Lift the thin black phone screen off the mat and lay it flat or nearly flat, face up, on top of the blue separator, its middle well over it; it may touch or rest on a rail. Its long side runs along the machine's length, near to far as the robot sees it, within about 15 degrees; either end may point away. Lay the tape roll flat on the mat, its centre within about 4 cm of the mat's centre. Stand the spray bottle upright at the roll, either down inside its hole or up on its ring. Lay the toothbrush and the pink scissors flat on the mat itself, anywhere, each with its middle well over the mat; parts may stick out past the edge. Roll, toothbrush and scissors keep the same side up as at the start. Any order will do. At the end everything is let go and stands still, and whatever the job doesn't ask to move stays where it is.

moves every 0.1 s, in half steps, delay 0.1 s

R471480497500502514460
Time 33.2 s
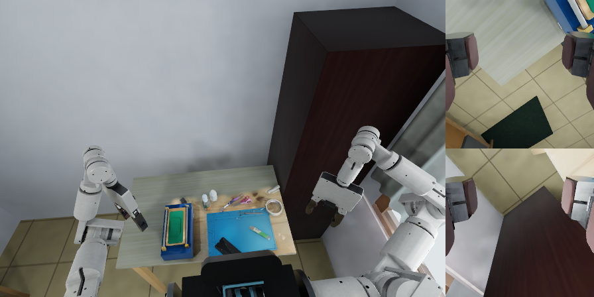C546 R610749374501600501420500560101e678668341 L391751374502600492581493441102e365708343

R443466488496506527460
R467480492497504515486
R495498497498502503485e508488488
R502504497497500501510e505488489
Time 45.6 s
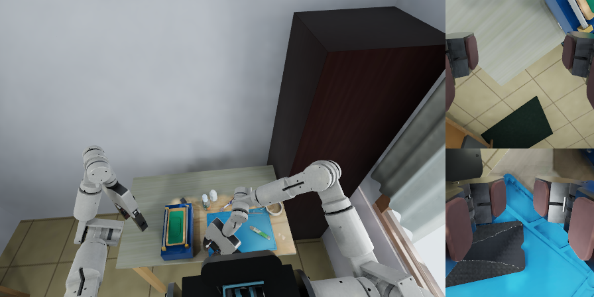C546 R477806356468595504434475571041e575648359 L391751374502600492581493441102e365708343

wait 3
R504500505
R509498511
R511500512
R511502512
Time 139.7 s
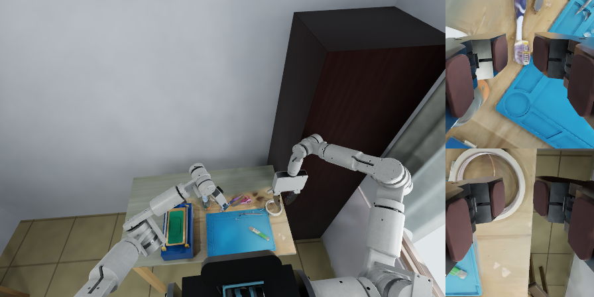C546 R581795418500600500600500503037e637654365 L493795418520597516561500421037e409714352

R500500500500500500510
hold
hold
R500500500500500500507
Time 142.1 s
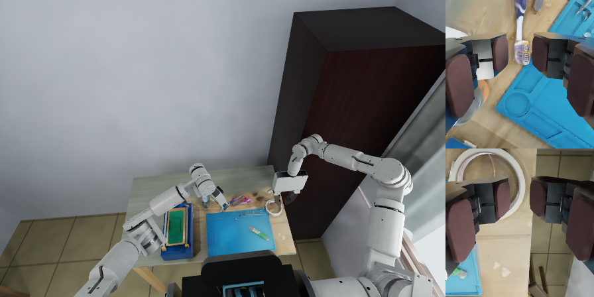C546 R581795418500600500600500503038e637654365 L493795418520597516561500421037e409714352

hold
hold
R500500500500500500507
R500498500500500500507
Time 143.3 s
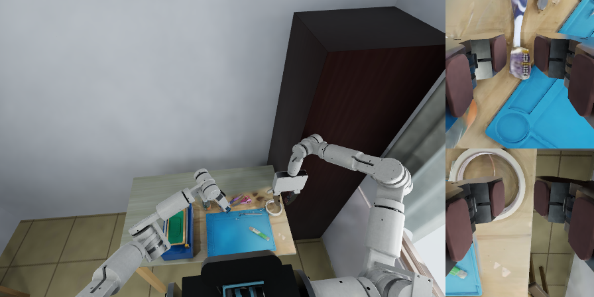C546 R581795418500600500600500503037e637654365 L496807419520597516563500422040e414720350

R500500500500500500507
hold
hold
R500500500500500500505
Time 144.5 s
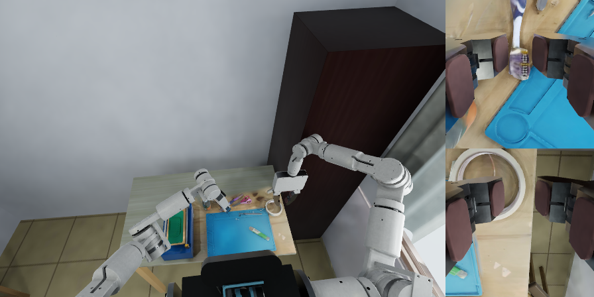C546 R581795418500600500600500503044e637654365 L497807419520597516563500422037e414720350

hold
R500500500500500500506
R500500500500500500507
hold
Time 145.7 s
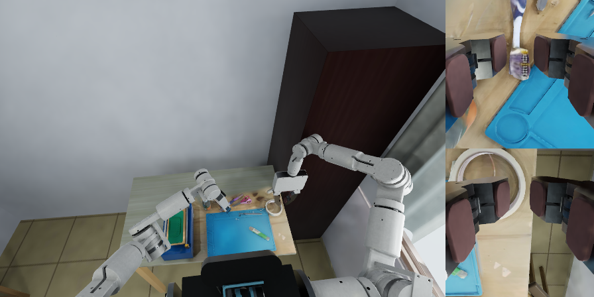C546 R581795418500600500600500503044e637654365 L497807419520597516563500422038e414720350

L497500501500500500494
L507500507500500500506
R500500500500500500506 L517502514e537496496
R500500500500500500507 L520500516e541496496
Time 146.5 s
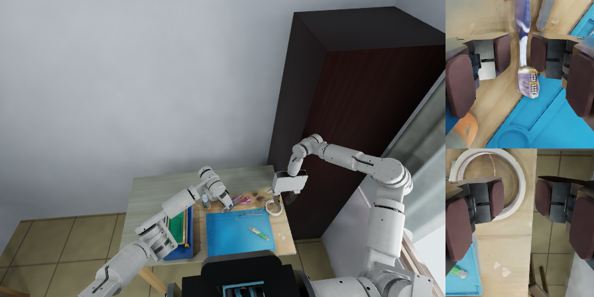C546 R581795418500600500600500503044e637654365 L501808423520597516563500422029e421718349

L512500511500500500506
R500500500500500500509 L512498508
L510498507
L505500506
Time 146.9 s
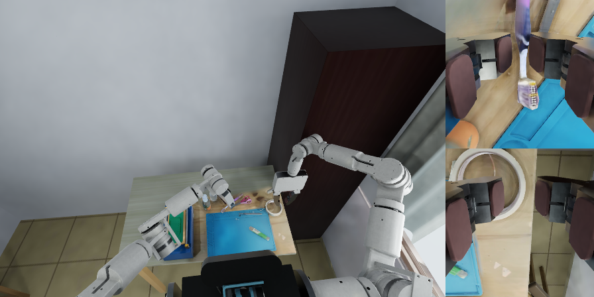C546 R581795418500600500600500503034e637654365 L504808426520597516563500422028e425715350

R500500500500500500506 L505500506500500500506
R500500500500500500508 L507498504
L507498504
L507500504500500500505
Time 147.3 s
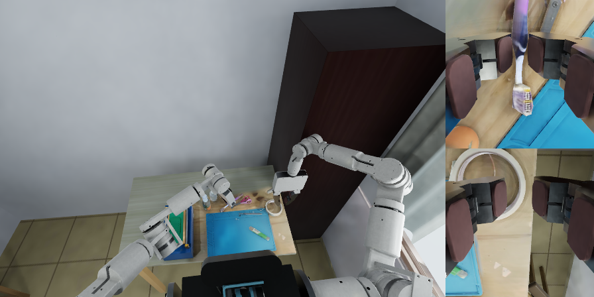C546 R580795418500600500600500503036e637654365 L505807426520597516563500422029e426714350

R500500500500500500510 L504500505
L504500505
L505500503
R500500500500500500509 L505498503500500500507
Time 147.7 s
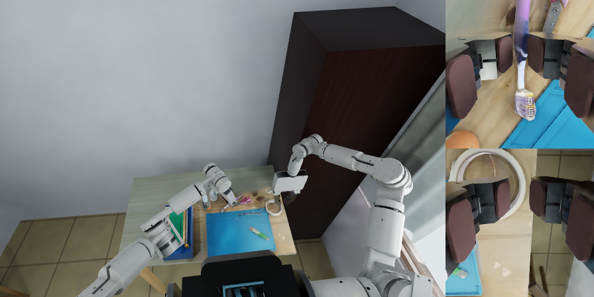C546 R580795418500600500600500503037e637654365 L506808427520597516563500422030e428712350

L503498502
L502500504
R500500500500500500506 L504500505500500500505
R500500500500500500506 L503500502
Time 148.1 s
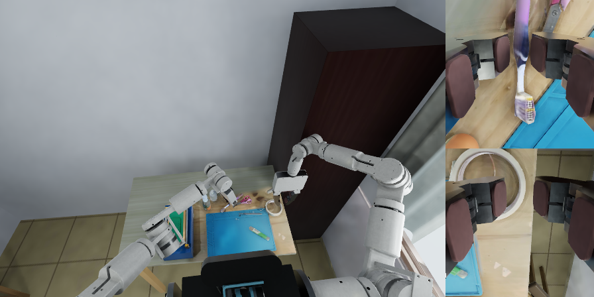C546 R580795418500600500600500503045e637654365 L507808428520597516563500422034e430711350

L503498502
L502500504
R500500500500500500510 L505500503500500500505
L505500503
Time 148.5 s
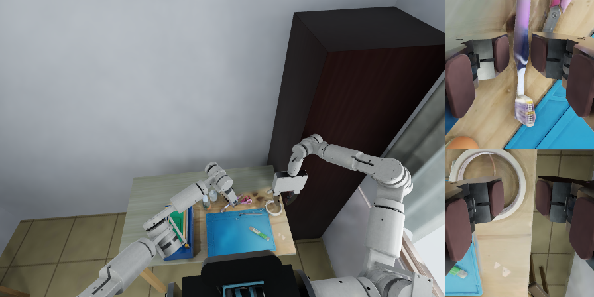C546 R580795418500600500600500503043e637654365 L507808429520597516563500422033e431710350

L503498502
R500500500500500500511 L500498500500500500505
hold
hold
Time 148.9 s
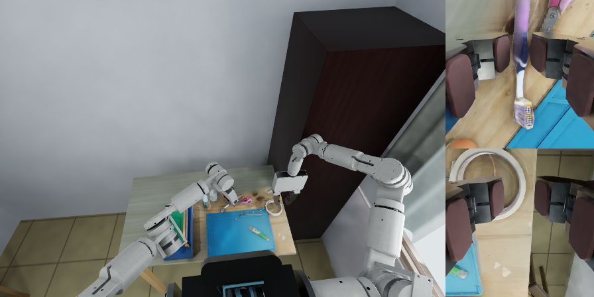C546 R580795418500600500600500503038e637654365 L508808429520597516563500422031e432709350

R500500500500500500507
R500500500500500500505 L500500500500500500507
hold
R500500500500500500505
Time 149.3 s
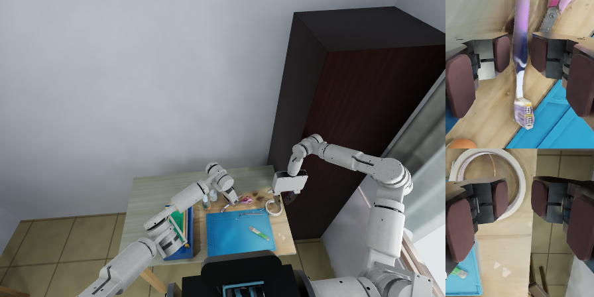C546 R580795418500600500600500503037e637654365 L508807429520597516563500422030e432709350

R500500500500500500507
hold
hold
R500500500500500500511
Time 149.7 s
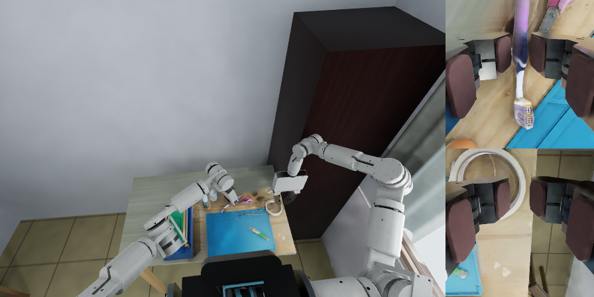C546 R580795418500600500600500503038e637654365 L508807429520597516563500422028e432709350

L502500501500500500507
hold
R500500500500500500507
L500500500500500500505
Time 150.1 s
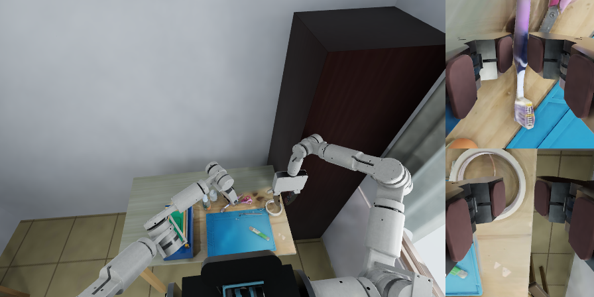C546 R580795418500600500600500503044e637654365 L508808429520597516563500422030e432709350

hold
R500500500500500500505
R500500500500500500510
L500500500500500500506
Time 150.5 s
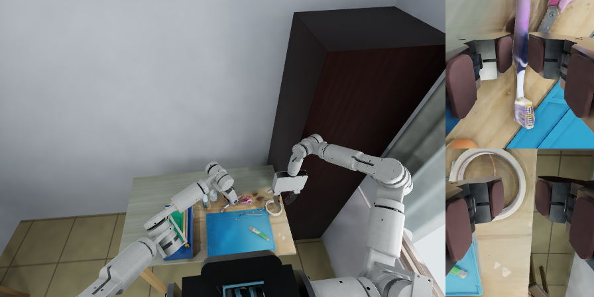C546 R580795418500600500600500503041e637654365 L508808429520597516563500422030e432709350

hold
R500500500500500500512
hold
hold
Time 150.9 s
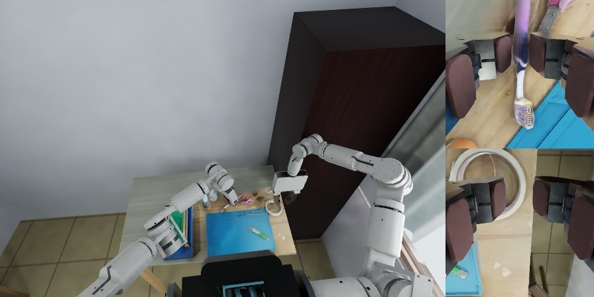C546 R580795418500600500600500503036e637654365 L508808429520597516563500422032e432709350

R500500500500500500511
hold
L500500500500500500506
R500500500500500500506
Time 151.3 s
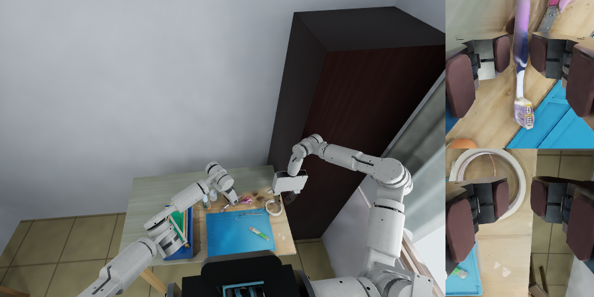C546 R580795418500600500600500503038e637654365 L508808429520597516563500422033e432709350

R500500500500500500506 L500504500
L500504500
L500504500500500500506
R500500500500500500512 L500504500
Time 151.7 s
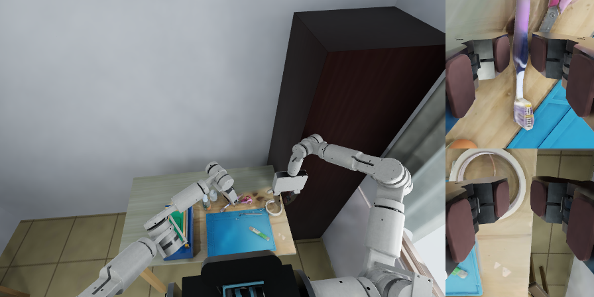C546 R580795418500600500600500503039e637654365 L508808429520597516563500422033e432709350

L500504500
L500504500500500500506
R500500500500500500510 L500504500
L500504500
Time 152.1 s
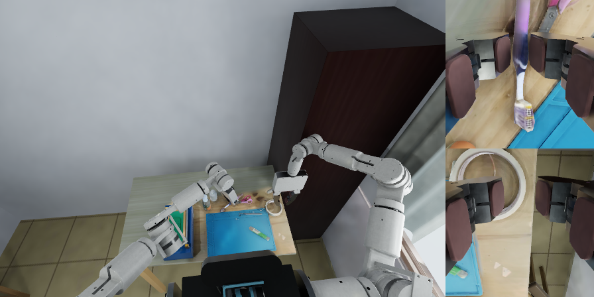C546 R580795418500600500600500503045e637654365 L508808429520597516563500422030e432709350

L500504500
R500500500500500500507 L500506500
R500502500500500500505 L500500500
hold
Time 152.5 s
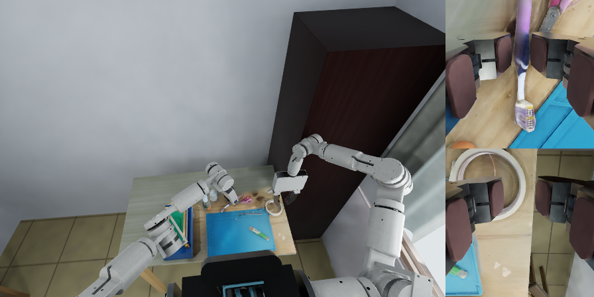C546 R580795418500600500600500503041e637654365 L508808430520597517563500422030e432709350

R500500500500500500505 L500500500
R500500500500500500509 L498498499
L499496497
hold
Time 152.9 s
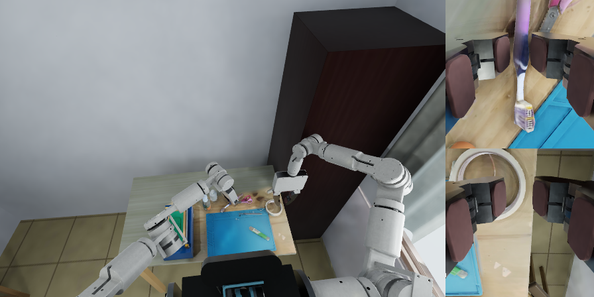C546 R580795418500600500600500503033e637654365 L509808430521596517563500422029e432709350

R500500500500500500511 L498502499500500500505
L497504501
hold
R500500500500500500507
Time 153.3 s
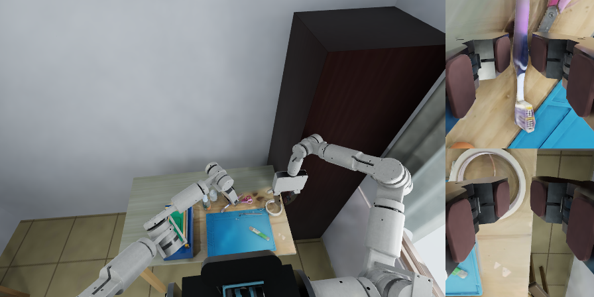C546 R580795418500600500600500503038e637654365 L508808429521596517563500422030e431710350

L500500500500500500505
hold
hold
R500500500500500500510
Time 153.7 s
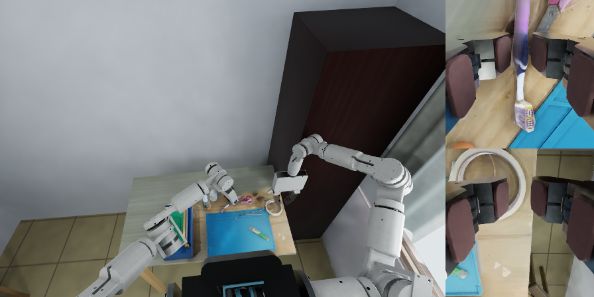C546 R580795418500600500600500503045e637654365 L508808429520596517563500422032e431710350

hold
hold
R500500500500500500510
hold
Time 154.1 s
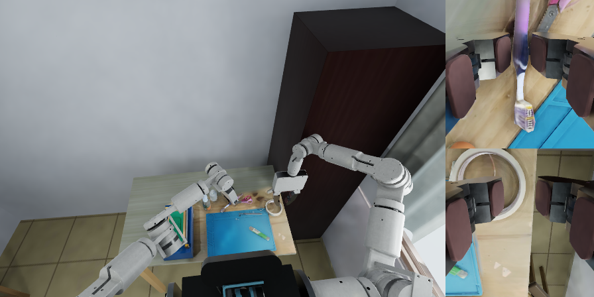C546 R580795418500600500600500503045e637654365 L508808429520596517563500422032e431710350

hold
R500500500500500500508
hold
hold
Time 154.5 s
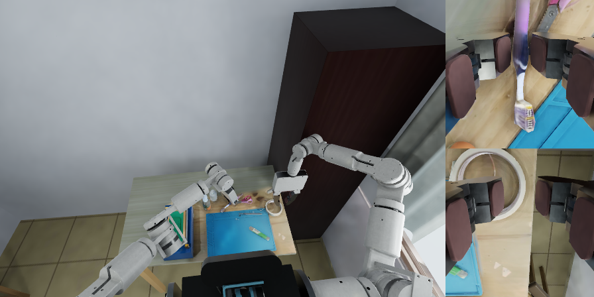C546 R580795418500600500600500503036e637654365 L508808429520596517563500422032e431710350

R500500500500500500505
R500500500500500500508
hold
hold
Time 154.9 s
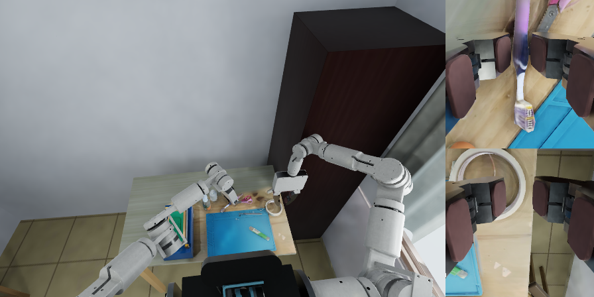C546 R580795418500600500600500503036e637654365 L508808429520596517563500422032e431710350

R500500500500500500511
hold
hold
R500500500500500500507
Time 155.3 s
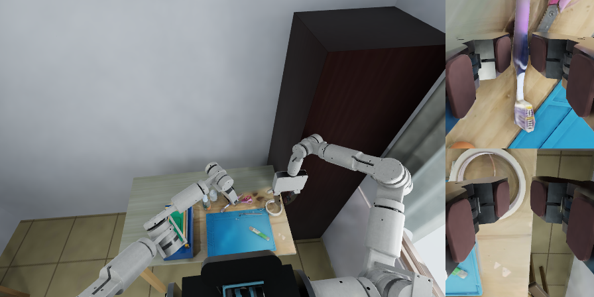C546 R580795418500600500600500503038e637654365 L508808429520596517563500422032e431710350

L503502499500500500496
L504502501
R500500500500500500506 L502502501500500500494
R500500500500500500507 L500504500500500500495
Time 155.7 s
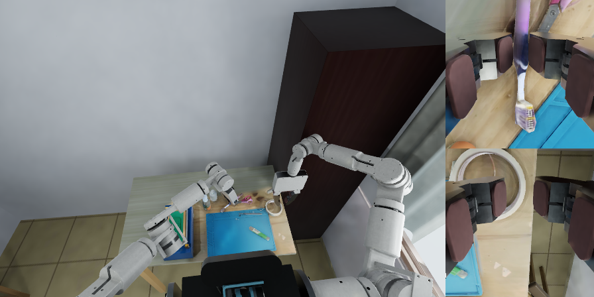C546 R580795418500600500600500503042e637654365 L508808430520597517563500422024e432709350

hold
hold
R500500500500500500511
L500500500
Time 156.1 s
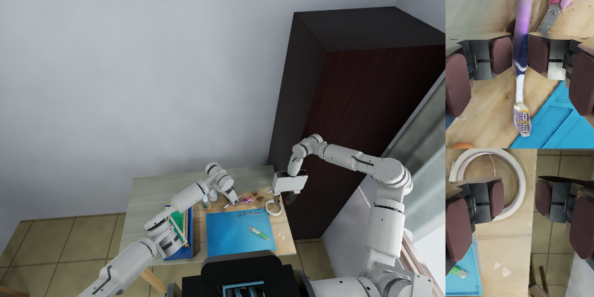C546 R580795418500600500600500503043e637654365 L508808430520596517563500422020e432710350

L500500500
R501500498500500500511
hold
hold
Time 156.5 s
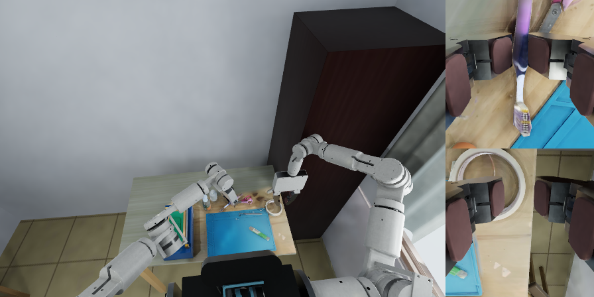C546 R581795418500600500600500503038e637654365 L508809430520597517563500422020e432709350

R500500500500500500507
hold
hold
R500500500500500500506
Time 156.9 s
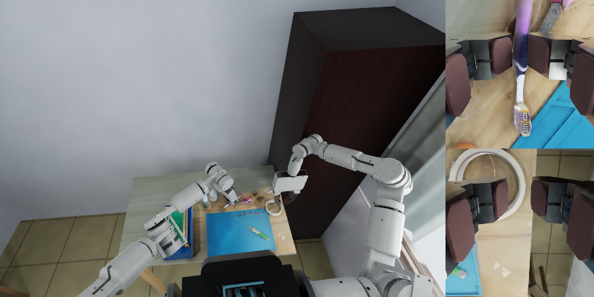C546 R581795418500600500600500503036e637654365 L508809430520597517563500422020e432709350

R500500500500500500508
hold
hold
R500500500500500500511
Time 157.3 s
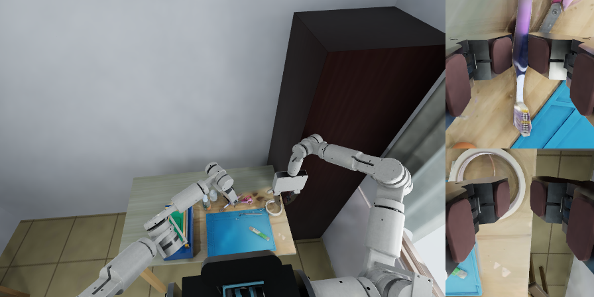C546 R581795418500600500600500503039e637654365 L508809430520597517563500422020e432709350

hold
hold
R500500500500500500509
hold
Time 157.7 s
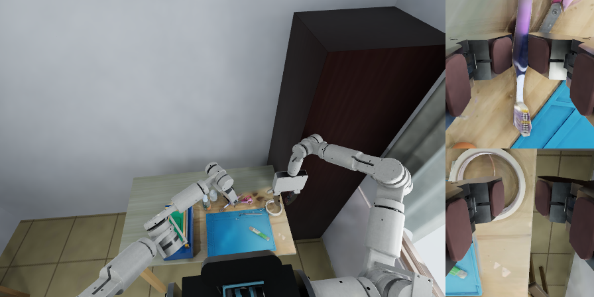C546 R581795418500600500600500503044e637654365 L508809430520597517563500422020e432709350

hold
R500502500500500500507
R500500500500500500506
hold
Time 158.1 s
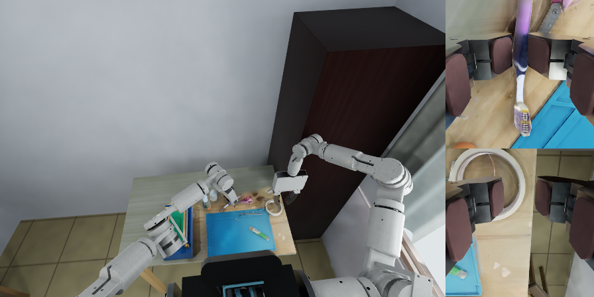C546 R581795418500600500600500503041e637654365 L508809430520597517563500422020e432709350

hold
R500502500500500500509
hold
hold
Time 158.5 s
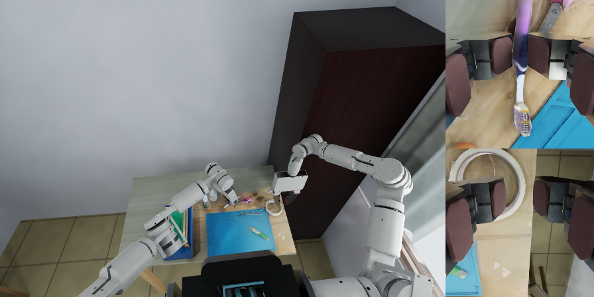C546 R581795418500600500600500503037e637654365 L508809430520597517563500422020e432709350

R500498500500500500510
hold
hold
R500502500500500500507
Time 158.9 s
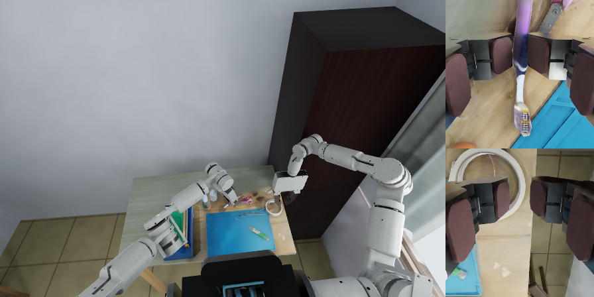C546 R581795418500600500600500503038e637654365 L508809430520597517563500422020e432709350

hold
hold
R500500500500500500505
R500500500500500500508
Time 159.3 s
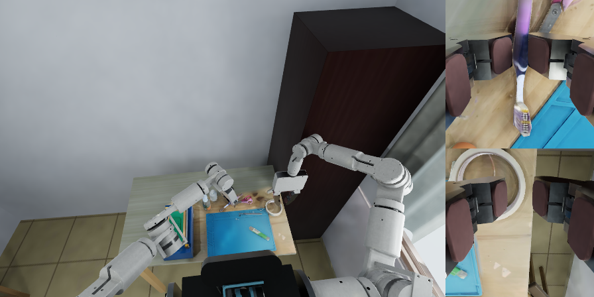C546 R581795418500600500600500503042e637654365 L508809430520597517563500422020e432709350

hold
hold
R500500500500500500512
hold
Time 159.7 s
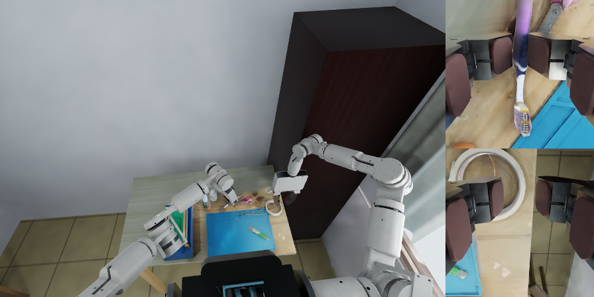C546 R581795418500600500600500503044e637654365 L508809430520597517563500422020e432709350

hold
R500500500500500500509
hold
hold
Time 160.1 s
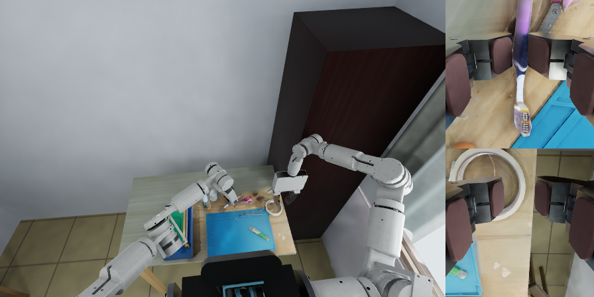C546 R581795418500600500600500503040e637654365 L508809430520597517563500422020e432709350

R500500500500500500506
R500500500500500500508
hold
hold
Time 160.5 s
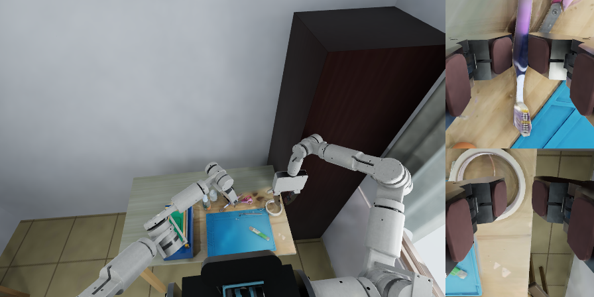C546 R581795418500600500600500503035e637654365 L508809430520597517563500422020e432709350

R500500500500500500513
L501482498
L502464497
R500500500500500500511 L504444501
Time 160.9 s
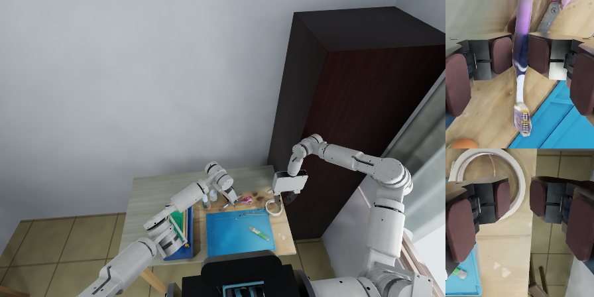C546 R581795418500600500600500503038e637654365 L508807429520597516563500422020e432708350

L506434499
L504458501
R500500500500500500505 L501488503
R500500500500500500507
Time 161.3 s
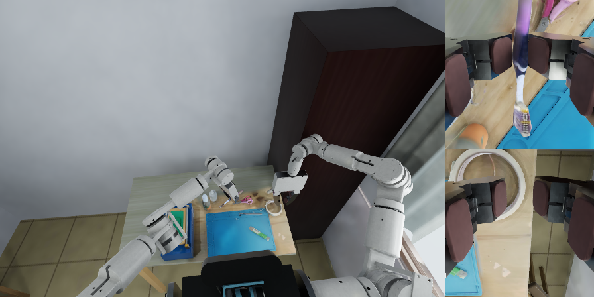C546 R581795418500600500600500503042e637654365 L508796430520596517563501422020e432704352

hold
hold
R500500500500500500512
hold
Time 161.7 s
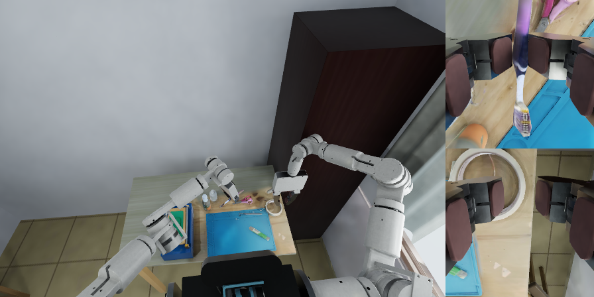C546 R581795418500600500600500503044e637654365 L508796430520596517563501422020e432704352

hold
R500500500500500500507
R502500501500500500505
R500500500
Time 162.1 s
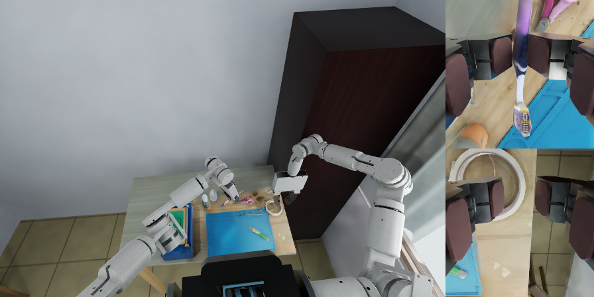C546 R581795418500600500600500503040e637654365 L508796430520596517563501422020e432704352

R500500500500500500505
R500500500500500500509
hold
hold
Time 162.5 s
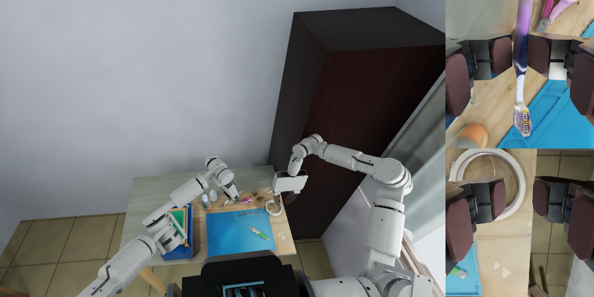C546 R581795418500600500600500503036e637654365 L508796430520596517563501422020e432704352

R500500500500500500511
hold
hold
R500500500500500500505
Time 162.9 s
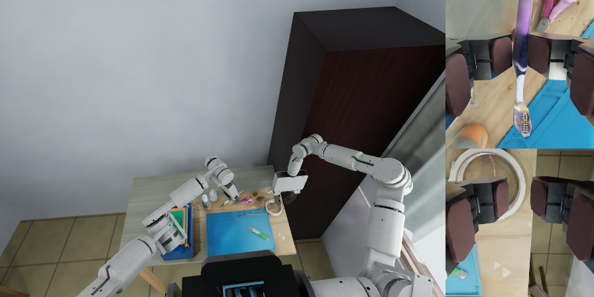C546 R581795418500600500600500503038e637654365 L508796430520596517563501422020e432704352

hold
hold
hold
R500500500500500500511
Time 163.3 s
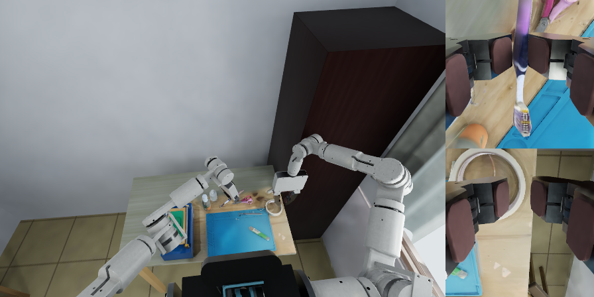C546 R581795418500600500600500503039e637654365 L508796430520596517563501422020e432704352

hold
hold
R500500500500500500511
hold
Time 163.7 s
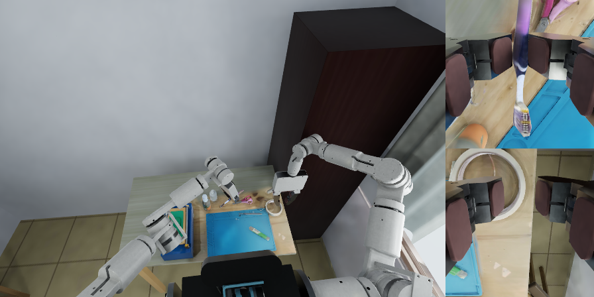C546 R581795418500600500600500503044e637654365 L508796430520596517563501422020e432704352

hold
R500500500500500500507
R500500500500500500506
hold
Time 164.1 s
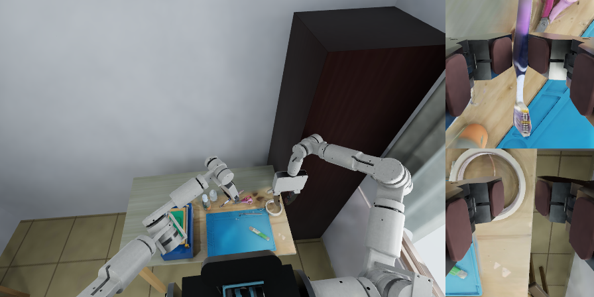C546 R581795418500600500600500503036e637654365 L508796430520596517563501422020e432704352

hold
R500500500500500500509
hold
hold
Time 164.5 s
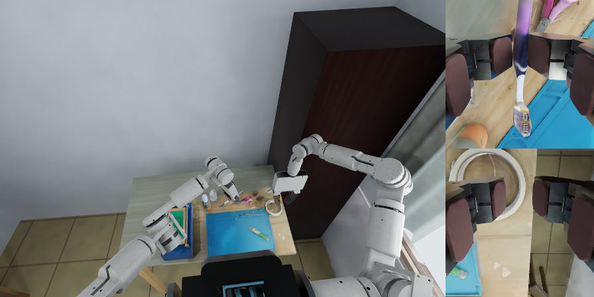C546 R581795418500600500600500503036e637654365 L508796430520596517563501422020e432704352

R500500500500500500512
hold
hold
R500500500500500500510
